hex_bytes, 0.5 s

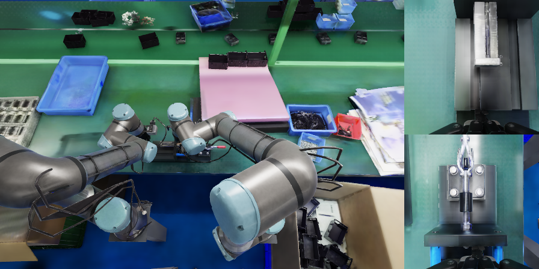R -91 948 453, 0 100 -1, -1 -1 -100, 0. L -276 996 489, 13 99 -1, -1 -1 -100, 0. Camera 1039, 0 87 49, 100 0 0

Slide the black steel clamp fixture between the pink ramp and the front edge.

78780880F7FF7F27FDFFF74880A81B8027FF801FED
